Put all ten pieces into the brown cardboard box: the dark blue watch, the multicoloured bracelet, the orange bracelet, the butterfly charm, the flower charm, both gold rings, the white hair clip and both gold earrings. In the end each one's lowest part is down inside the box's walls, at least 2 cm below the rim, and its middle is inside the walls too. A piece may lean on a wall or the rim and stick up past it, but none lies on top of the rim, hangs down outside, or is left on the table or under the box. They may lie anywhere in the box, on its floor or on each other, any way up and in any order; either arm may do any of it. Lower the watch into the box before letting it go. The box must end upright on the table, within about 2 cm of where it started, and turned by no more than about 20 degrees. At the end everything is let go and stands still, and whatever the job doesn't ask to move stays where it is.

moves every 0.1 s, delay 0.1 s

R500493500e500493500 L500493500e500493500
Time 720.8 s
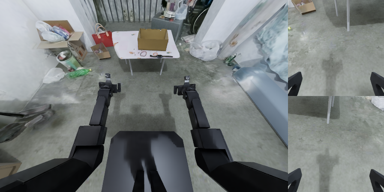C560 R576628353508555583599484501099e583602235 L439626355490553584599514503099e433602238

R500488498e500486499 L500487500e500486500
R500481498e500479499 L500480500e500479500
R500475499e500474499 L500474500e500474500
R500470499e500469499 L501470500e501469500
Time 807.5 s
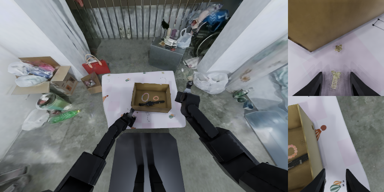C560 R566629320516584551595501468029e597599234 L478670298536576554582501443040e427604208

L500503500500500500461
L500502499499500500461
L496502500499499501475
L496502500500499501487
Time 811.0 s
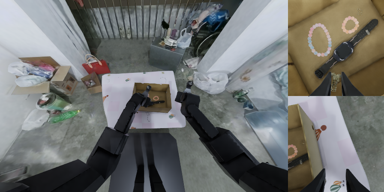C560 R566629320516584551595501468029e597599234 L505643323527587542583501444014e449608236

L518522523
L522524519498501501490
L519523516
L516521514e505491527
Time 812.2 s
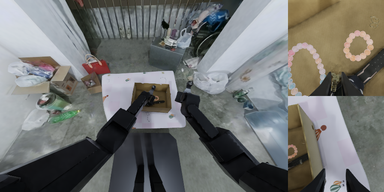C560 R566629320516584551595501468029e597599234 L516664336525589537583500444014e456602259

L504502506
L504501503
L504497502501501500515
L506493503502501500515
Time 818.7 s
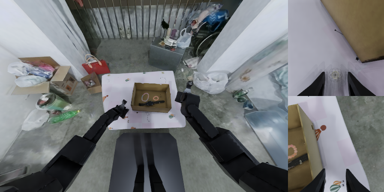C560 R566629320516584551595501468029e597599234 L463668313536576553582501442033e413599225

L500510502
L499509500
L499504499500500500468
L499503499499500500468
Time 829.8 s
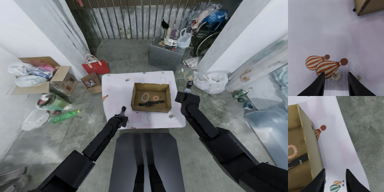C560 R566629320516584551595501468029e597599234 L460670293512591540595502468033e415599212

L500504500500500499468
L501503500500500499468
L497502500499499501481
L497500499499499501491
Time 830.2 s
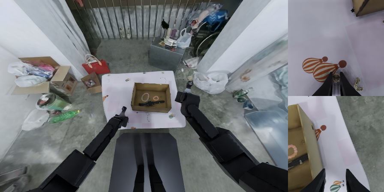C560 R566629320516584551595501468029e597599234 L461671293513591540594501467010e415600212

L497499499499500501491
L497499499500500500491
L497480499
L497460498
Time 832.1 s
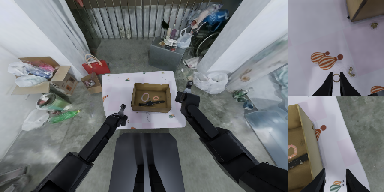C560 R566629320516584551595501468029e597599234 L461659292511592536595501468010e414599212

L534449532506501498491
L545451537506501496491
L552456535505502496491
L547470532504502497491
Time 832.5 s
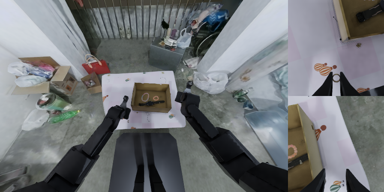C560 R566629320516584551595501468029e597599234 L469644301510592539595503469010e419602219

L543481530503502497491
L538490526
L537502526
L536510526501501499491
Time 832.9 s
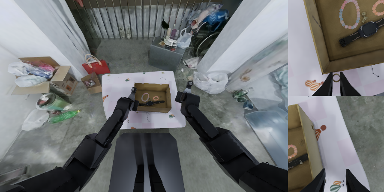C560 R566629320516584551595501468029e597599234 L483636312513590542595501468010e429606230

L536515524
L524511514
L524513515
L525518519
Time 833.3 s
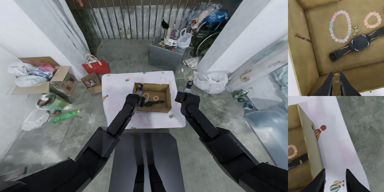C560 R566629320516584551595501468029e597599234 L492639319513589543595501468010e438607238

L533523523
L526514515
L522517513
L523522516
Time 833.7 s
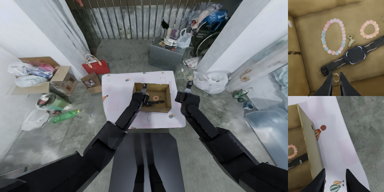C560 R566629320516584551595501468029e597599234 L499645326514589543595500469010e445607244

L530525521500501501491
L524515513
L521519511e513493523
L521522514e514491526
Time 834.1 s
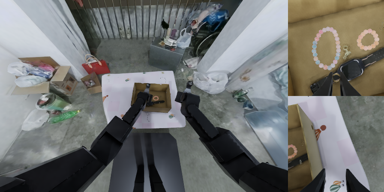C560 R566629320516584551595501468029e597599234 L506653332514589544595501469010e451606250

L524522516499503501491
L523518512
L520518506
L517515505
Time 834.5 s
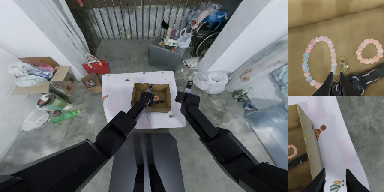C560 R566629320516584551595501468029e597599234 L510660337513588545595502469010e455603257

L515510505
L514507505e507491518
L513506504e505491518
L509505506501502502491
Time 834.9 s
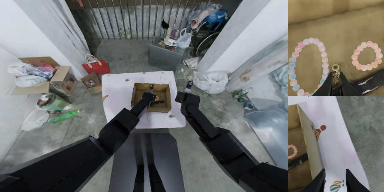C560 R566629320516584551595501468029e597599234 L514664338514589544595500469010e458602261

L508506505
L509507503
L513503503
L512499503499501499519
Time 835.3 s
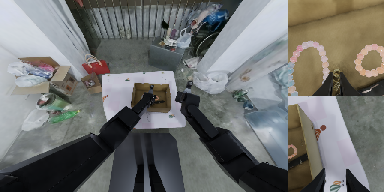C560 R566629320516584551595501468029e597599234 L514667340513589544595502469010e459600264

L510498502499501500519e503494510
L508498502500501500517e502495509
L506497504501503501500
L504499503
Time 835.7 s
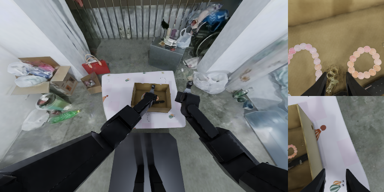C560 R566629320516584551595501468029e597599234 L517667340514589544595501468028e460599265

L501499502
hold
L502499500
hold
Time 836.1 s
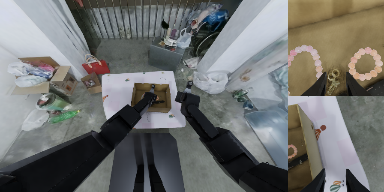C560 R566629320516584551595501468029e597599234 L516667340514589544595501468028e460599266

hold
hold
hold
hold
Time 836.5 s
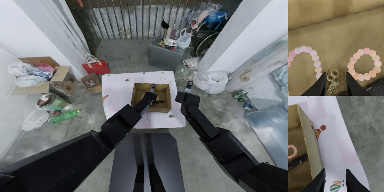C560 R566629320516584551595501468029e597599234 L517667341514589544595501467028e459599266

hold
L493487492
L486473485499499500500
L481458479
L474457473503499499500
L474455470503499499511
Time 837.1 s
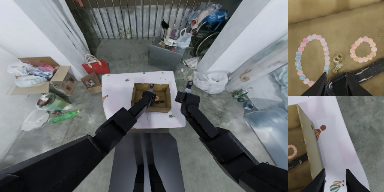C560 R566629320516584551595501468029e597599234 L511658334512591541595501469028e452602261

L477453470503500498511
L476455468504501498507
L471459466504500499500
L472472465
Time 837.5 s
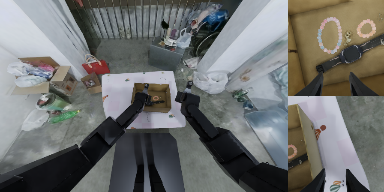C560 R566629320516584551595501468029e597599234 L500643322511591541596501471038e439604250

L476480469
L476486470501500499500
L474495471
L473502472501498500500
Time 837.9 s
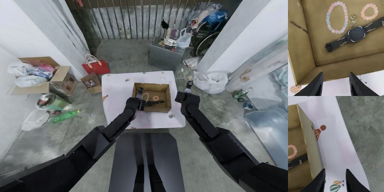C560 R566629320516584551595501468029e597599234 L491638310512590541595501470038e428604239

L473507471
L475512472e476492472
L476516474e477491473
L475519474
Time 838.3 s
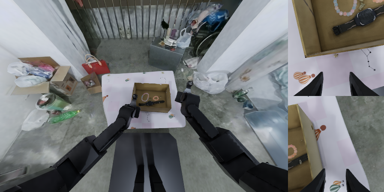C560 R566629320516584551595501468029e597599234 L482643301512590542596501472038e420602229

L479521473498499500500
L477523475
L476524478
L476530478497497502500
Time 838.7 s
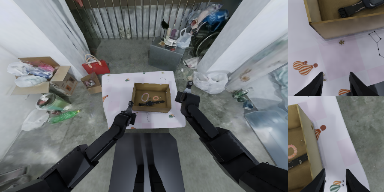C560 R566629320516584551595501468029e597599234 L476650292513590542596499471038e414600221

L478530480497497502500
L483525485498498502500
L483520487498499502500
L486515490498499502500
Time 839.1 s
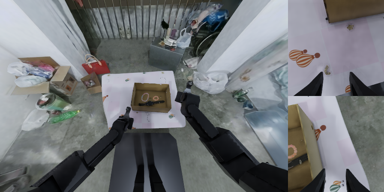C560 R566629320516584551595501468029e597599234 L472660287512590541596499473038e412598216

L488513495498498502500
L492512499
L494511500
L495508502
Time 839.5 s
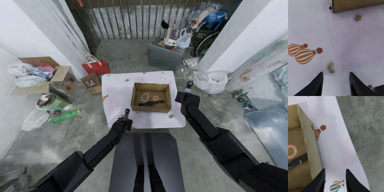C560 R566629320516584551595501468029e597599234 L469665285511591540596500473038e411598215

L496507503
L497506505
L499506506
L501503505
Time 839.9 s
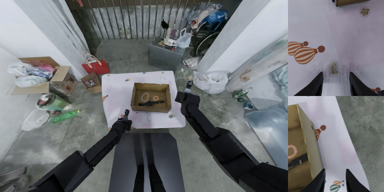C560 R566629320516584551595501468029e597599234 L467668285510592539596501473038e411598216

L501500504
L501498503
L500498503
L501499502
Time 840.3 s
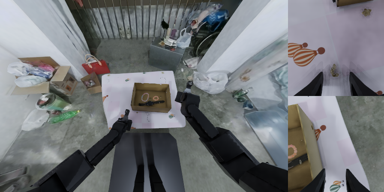C560 R566629320516584551595501468029e597599234 L468669286510592539596501474038e412599216

L500499502
hold
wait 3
L499504502
L498508503
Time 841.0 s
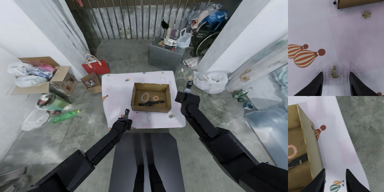C560 R566629320516584551595501468029e597599234 L468669287510591540597501474038e412599216

L497509502
L498507500
L500504499500500500463
L500502499500500500463
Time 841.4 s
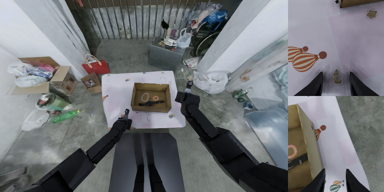C560 R565629320516584551595501468029e597599234 L467671288510591540597501474031e413599217

L499503497499500501476
L500503497499501501490
L500502497499501501490
L500502498499501501490
L500482499
L500462498
